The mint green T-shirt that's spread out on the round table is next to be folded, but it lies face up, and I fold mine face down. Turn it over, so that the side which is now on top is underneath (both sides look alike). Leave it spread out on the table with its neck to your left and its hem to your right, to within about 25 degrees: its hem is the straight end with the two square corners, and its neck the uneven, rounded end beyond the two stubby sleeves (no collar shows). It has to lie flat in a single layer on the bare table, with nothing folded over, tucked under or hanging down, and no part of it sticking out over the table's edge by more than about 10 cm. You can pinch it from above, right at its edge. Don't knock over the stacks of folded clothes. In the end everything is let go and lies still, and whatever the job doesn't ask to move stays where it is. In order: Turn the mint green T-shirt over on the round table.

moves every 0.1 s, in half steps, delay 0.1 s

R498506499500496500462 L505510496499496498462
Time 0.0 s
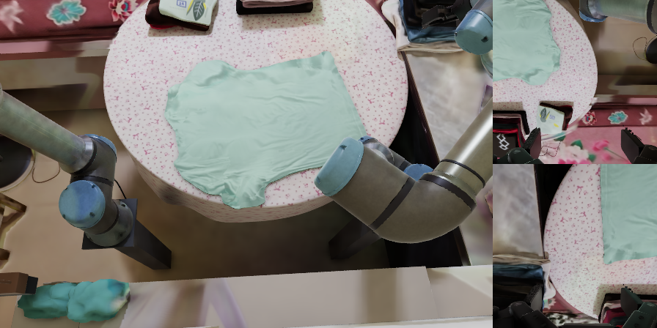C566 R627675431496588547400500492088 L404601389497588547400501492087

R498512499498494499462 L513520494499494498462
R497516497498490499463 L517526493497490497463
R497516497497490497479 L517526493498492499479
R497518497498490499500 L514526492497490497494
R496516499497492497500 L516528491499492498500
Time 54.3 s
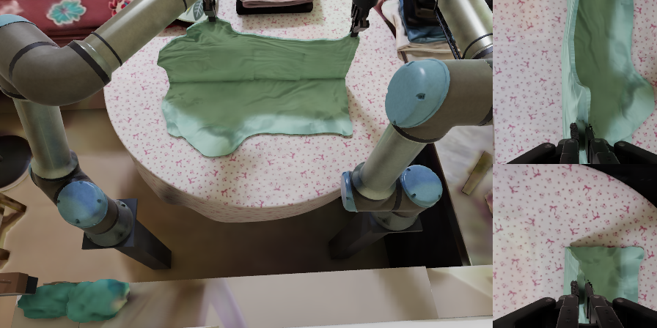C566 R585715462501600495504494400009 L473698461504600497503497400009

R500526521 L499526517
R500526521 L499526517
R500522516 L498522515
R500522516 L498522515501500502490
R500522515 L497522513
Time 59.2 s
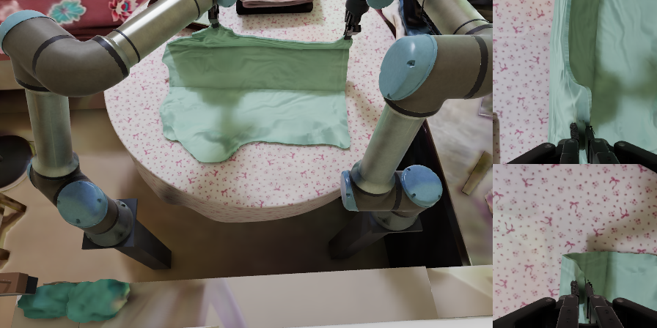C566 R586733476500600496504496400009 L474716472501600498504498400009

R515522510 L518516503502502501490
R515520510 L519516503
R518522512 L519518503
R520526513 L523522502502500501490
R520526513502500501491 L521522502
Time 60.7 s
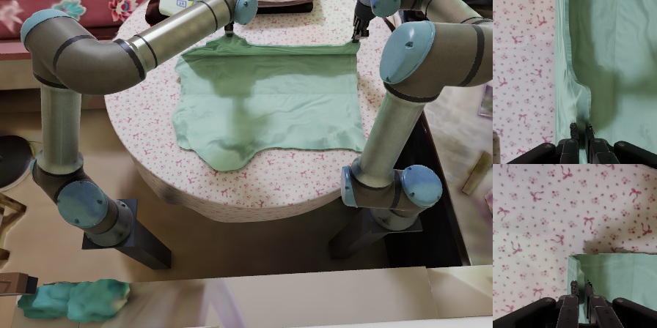C566 R597744483500600499503499400009 L485728475499600502503502400009

R507512504 L511508501
R507512504 L511508501
R507510504 L510506499
R505510505 L508506500
R505508505 L508506500
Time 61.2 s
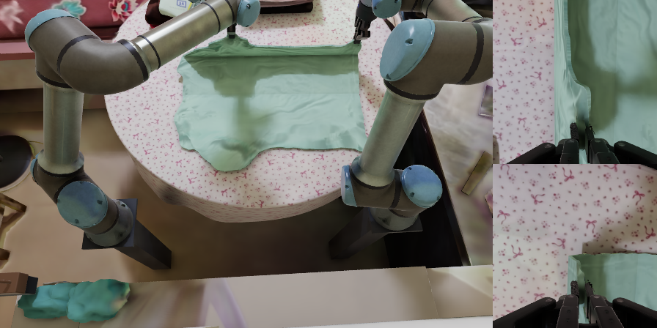C566 R599746484500600499503499400009 L486730475499600502503502400009

R505508503 L508506500
R505506503 L508504500
R503508503 L506504500
R503508503 L506504500
R503506503 L506504500
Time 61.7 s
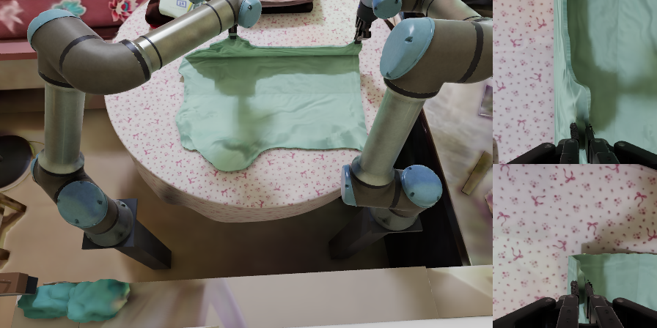C566 R600747485500600498503498400009 L487731475499600502503502400009

R503506503 L506504500
R503506503502500499491 L506504500
R503506503 L506502500
R502506501 L506502498502502499490
R502504501 L506502498
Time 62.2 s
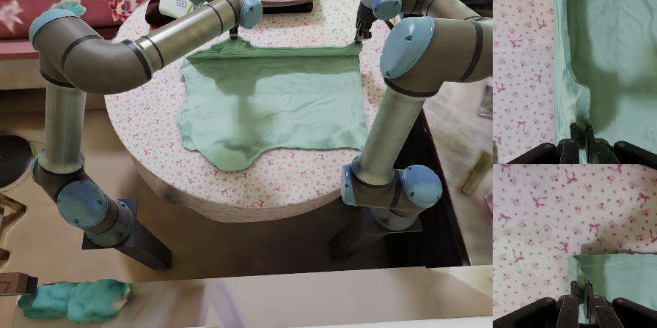C566 R601748485500600499503499400009 L488732475499600502503502400009

R503506503 L506504498
R503508503 L506502500
R502506501 L506502500
L506500498
L504500499
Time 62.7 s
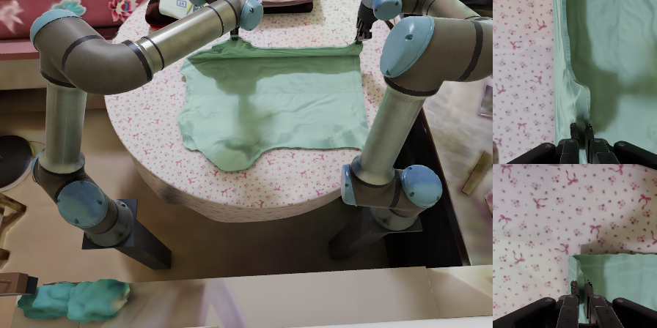C566 R601749486500600499503499400009 L489733475499600502502503400009

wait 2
R498508509 L503504510
R496514516 L502510520
R496518522 L500512529502498499490
R493518521 L498514530
R493516521 L498512530
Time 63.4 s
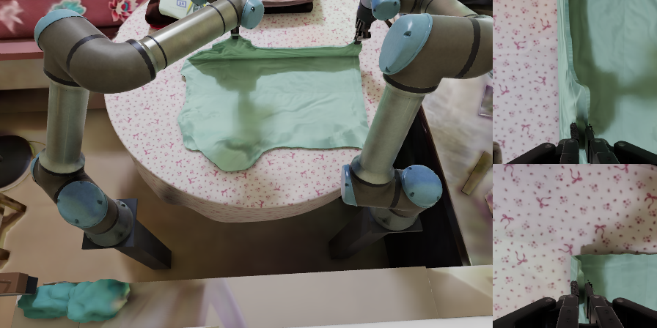C566 R601751489501600499503499400009 L489734479499600503503503400009

R493516521 L498512530
R495516520500498500491 L500512529502498499490
R495516520 L500514529
R495516520 L500514531
R493516521 L500512529
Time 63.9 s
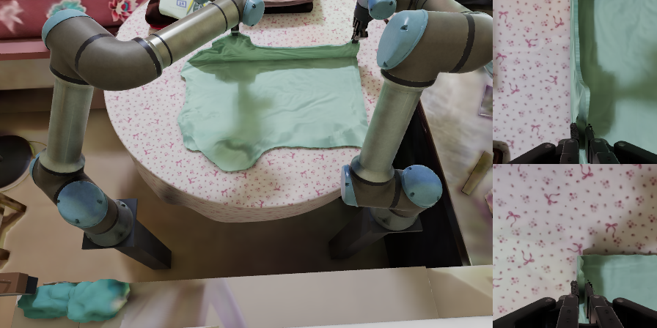C566 R601755493501600499504499400009 L488737486499600504504504400009

R495514518 L500510529502500499490
R494510516 L498510530
R496510516502498501491 L499510534
R496510516 L501510533501500498490
R496510514 L500510529
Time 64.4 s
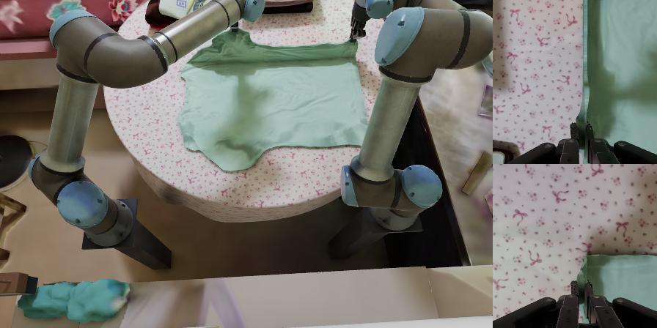C566 R600758497500600500504500400009 L488740493499600505504505400009

R497508513 L502508529504500499490
R497506513 L500508531
R496506514 L500508531
R495506512 L500510531501500498490
R495506512 L500510529
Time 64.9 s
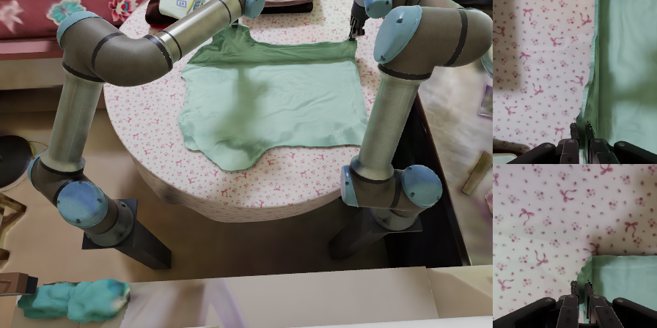C566 R600759500500600500504500400009 L488742500500600507504507400009

R497506511 L500512531503500497490
R497506511 L500512529
R495506512 L500512529
R496506514 L500514531502500499490
R495508512 L500514529
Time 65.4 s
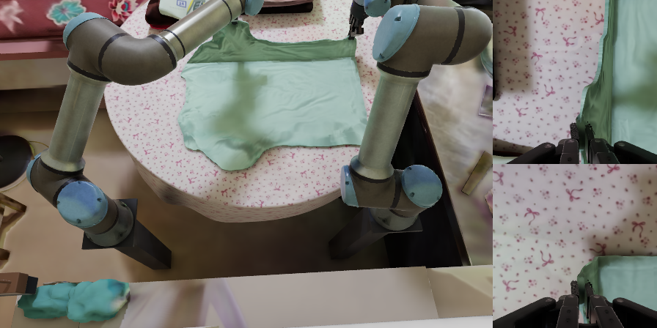C566 R600760503500600500504500400009 L487744507501600509505509400009

R497508511 L501514527504500499490
R496508509 L501516527
R495508512 L501518527
R495508512 L500520529502500499490
R495508512 L499518525
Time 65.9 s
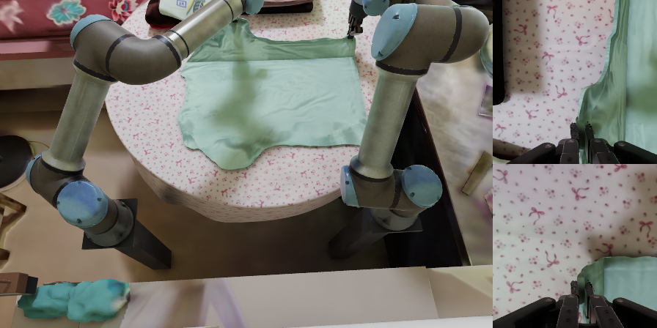C566 R600762505500600500504500400009 L487747513501599511505511401009

R496508509 L499520525504500499490
R496510509 L501520525
R496510509 L501522525
R494510510 L501524525502500501490
R494510510 L500522521
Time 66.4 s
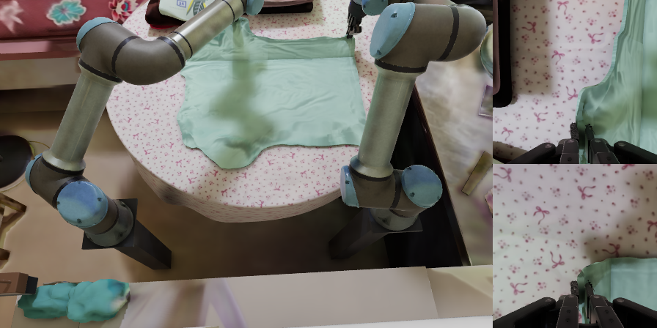C566 R600764508500600500504500400009 L487753519502599513505513401009

R496512509 L500524521
R496512507 L500526521
R496512507 L499528519
R496512507 L499528519502500499490
R496512507 L500526516
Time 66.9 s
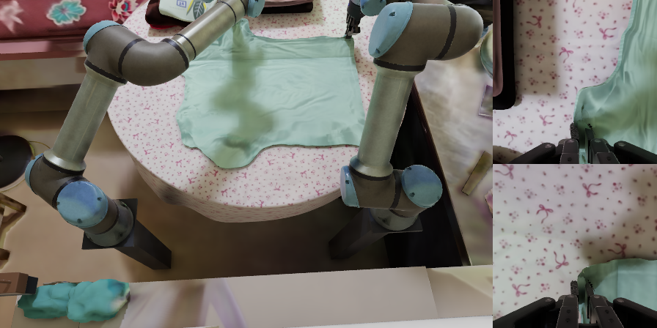C566 R599766510500600500504500400010 L487758524501599514505514401009

R495512505 L500528516
R495512505 L500528515
R495512504 L501526512
R495512504 L501524510
R497510503 L500522508
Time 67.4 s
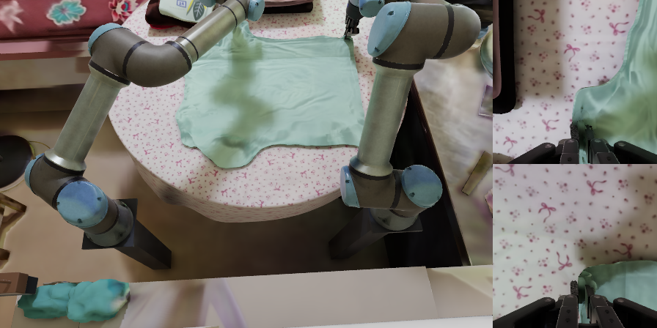C566 R599768511500600500504500400010 L487764526501599514505514401009

R497510503 L500520508
R497506503 L500514506
R497506503 L500514506
R496506501 L500514506
R496508501 L500516506
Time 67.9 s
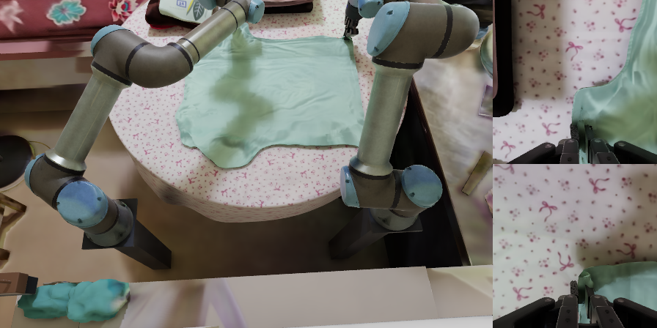C566 R599770512500600500504500400010 L487768528501599514505514401009

R496508501 L499514504
R496508501 L501512504
R496506501 L501510504
R496504501 L501510504
R496504501 L499508502502500499490
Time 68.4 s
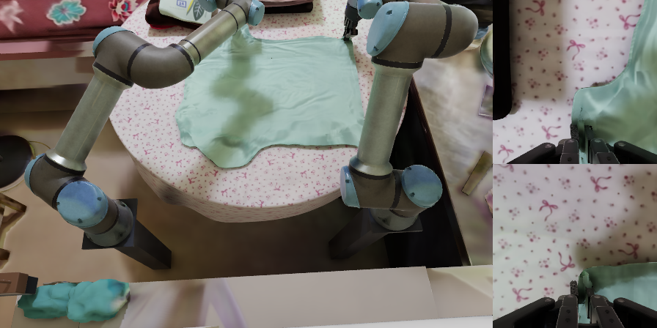C566 R599771512500600500504500400010 L487771529501599514505514401009

R498504501 L499508502
R498504501 L499506502
R498504501 L501502504
R498504501 L501504504
R498504501 L501506502
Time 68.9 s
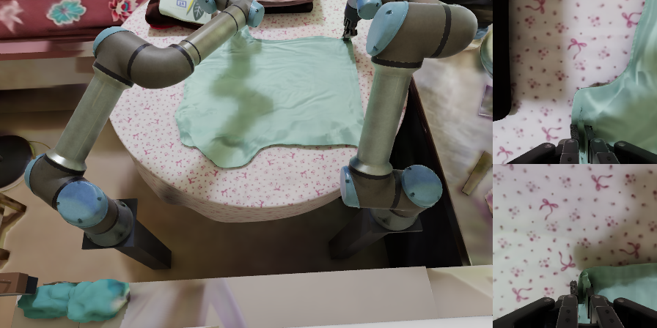C566 R599772512500600500504500400011 L487772529501599515505515401009

L501506502
R498504501 L501506502
L501506502
L501506502
R500502500 L501506502
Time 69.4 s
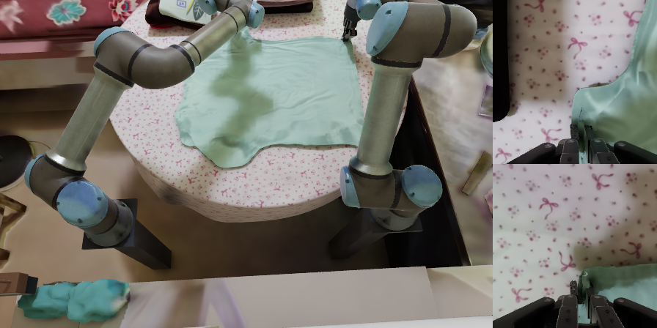C566 R598772512500600500504500400011 L487774530501599515505515401009

R500504500 L501506504
L501506504
L501504502
hold
hold
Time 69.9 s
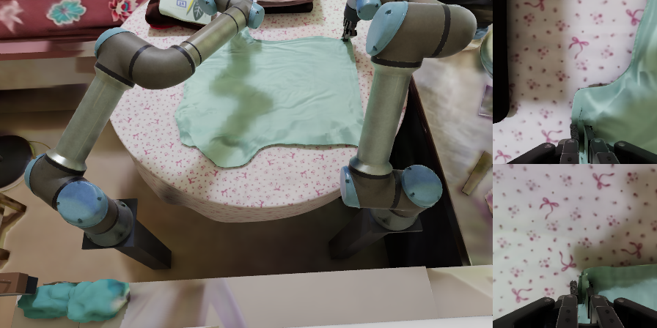C566 R598773512500600500505500400011 L487775530501599515505515401009

hold
hold
R500500500500500500540 L500500500500500500540
R500500500500500500540 L500500500500500500540
R500500500500500500540 L500500500500500500540
R500500500500500500539 L500500500500500500540
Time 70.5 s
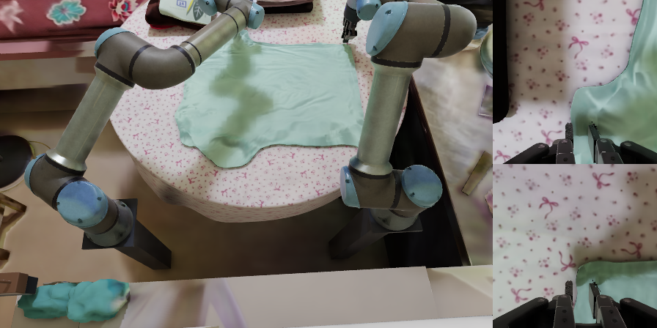C566 R598773512500600500505500400021 L487775530501599515505515401019

R500500500500500500526 L500500500500500500527
R500500500500500500513 L500500500500500500514
hold
hold
hold
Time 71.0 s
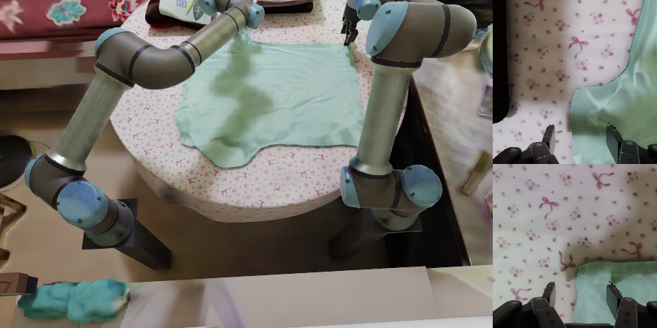C566 R598773512500600500505500400060 L487775530501599515505515401059

hold
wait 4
R501488498 L499488498
R501476496 L498476494
R502466493 L498466492
R503464495 L500466492
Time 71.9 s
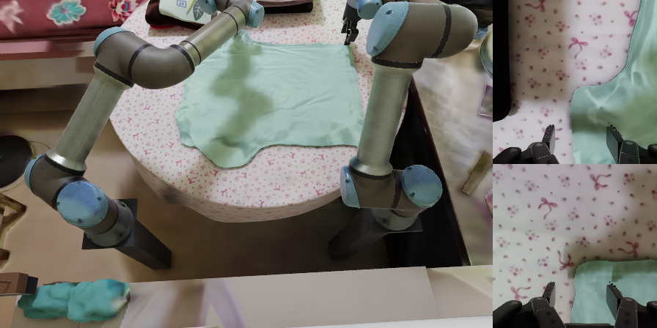C566 R598771511500600500505500400060 L487772530501599515505515401059

R503464495 L500466492
R503464495 L500466492
R503474497 L499476496
R505474496 L498478492
R506474492 L497476490
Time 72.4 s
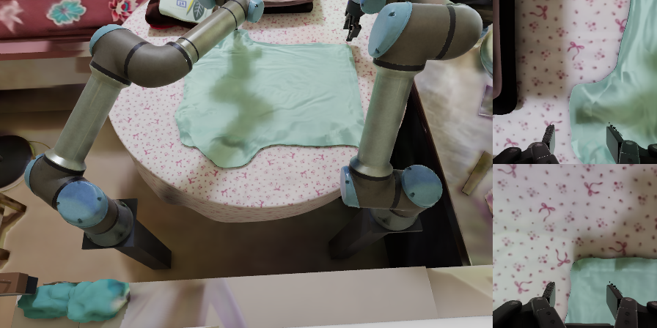C566 R599765510500600500505500400060 L486766528501599515505515401059

R507466488 L496468485
R509468487 L496468487
R509466487 L496468485
R509468487 L496468487
R504476493 L497478490
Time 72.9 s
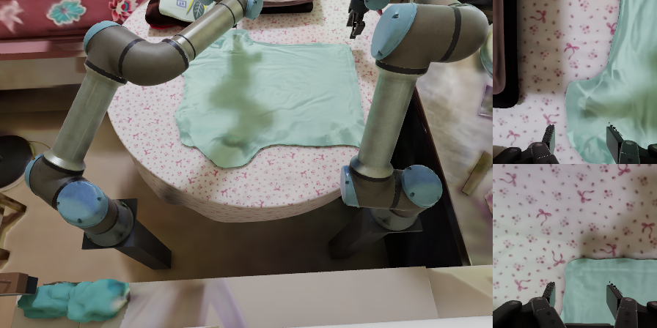C566 R600758507500600500505500400060 L485760525501599515505515401059

R506478492 L497480490
R506474490 L496478487
R509466487 L495470483
R508468485 L493468483
R510470485 L494470485
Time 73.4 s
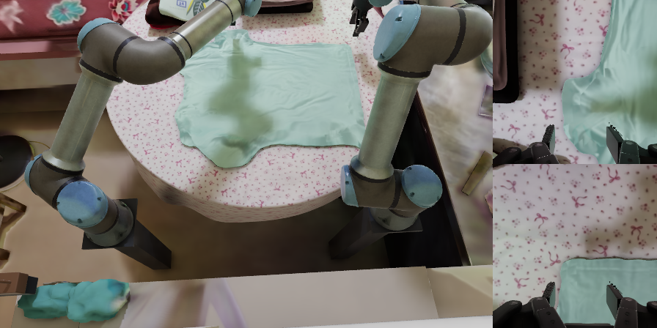C566 R601753505500600500505500400060 L485754522501599515505515401059

R508468485 L494468485
R506476492 L497478488
R503486497 L498488494
R502496499
hold
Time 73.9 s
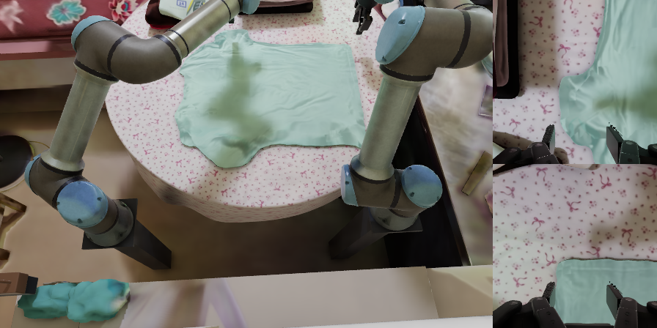C566 R602748502500600500505500400060 L484750520501599515505515401059

hold
hold
hold
hold
hold
hold
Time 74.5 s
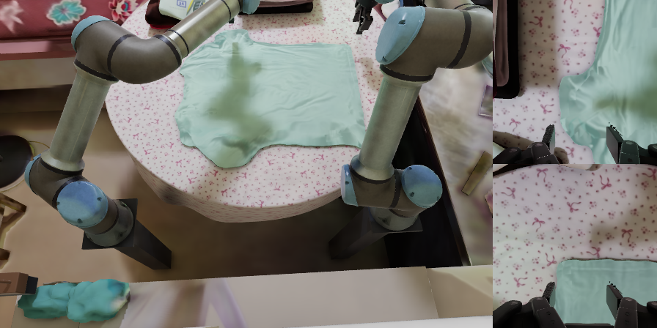C566 R603748502500600500505500400060 L484750520501599515505515401059

hold
hold
hold
hold
hold
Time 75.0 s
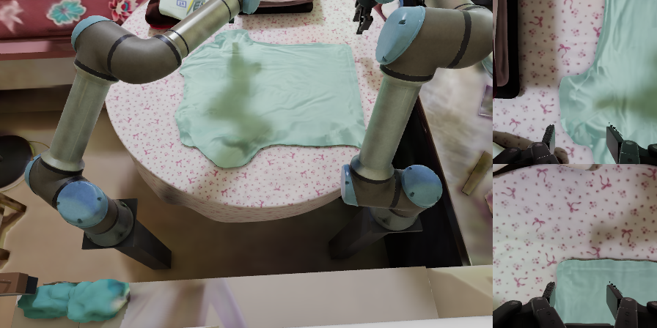C566 R603748502500600500505500400060 L484750520501599515505515401059

hold
hold
hold
hold
hold
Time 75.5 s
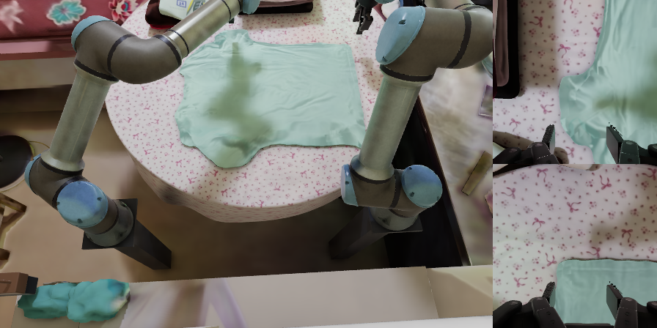C566 R603748502500600500505500400060 L484750520501599515505515401059

done
